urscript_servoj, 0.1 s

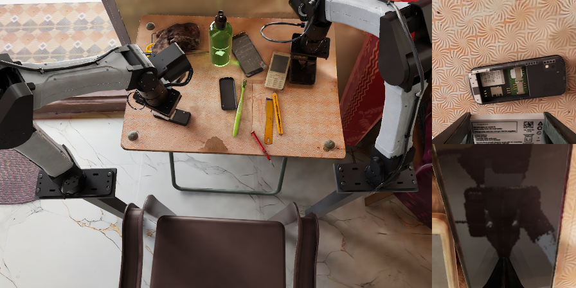R joints 25 118 84 -57 0 36, 343 -241 28, -1 0 -100, -20 -98 0, 0. L joints -55 93 63 -52 -7 -27, 192 162 74, 17 -3 -99, -46 -88 -5, 53. Camera -219 15 886, 34 1 -94, -2 -100 -2
servoj([0.4334, 2.0597, 1.4734, -0.9969, -0.0052, 0.6352]) # right
rq_move(255) # right
servoj([-0.9645, 1.6260, 1.0927, -0.9134, -0.1248, -0.4660]) # left
rq_move(118) # left

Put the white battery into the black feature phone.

servoj([0.4361, 2.0552, 1.4681, -0.9896, -0.0002, 0.6230]) # right
servoj([-0.9315, 1.6343, 1.0414, -0.8116, -0.1693, -0.5897]) # left
rq_move(132) # left
